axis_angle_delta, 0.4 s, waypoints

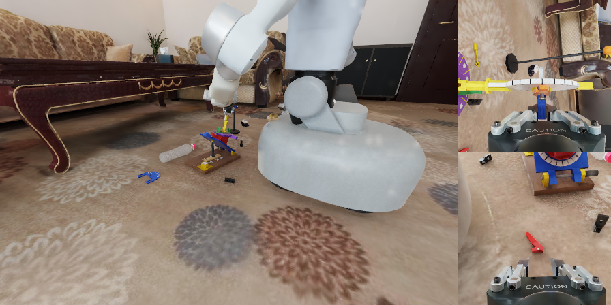R 248 -240 51, 28 65 -70, 92 -40 0, 34. L 388 -59 284, 31 -89 -34, 0 -35 94, 13. Camera -126 840 474, 47 -78 -41, -86 -52 0

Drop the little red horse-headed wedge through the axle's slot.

right position: 0.0 0.4 -0.4; rotation: -0.56 -0.23 0.79 0.9; gripper: 3.5
left position: 0.0 0.0 0.0; rotation: 0.31 -0.80 -0.52 0.1; gripper: 0.0
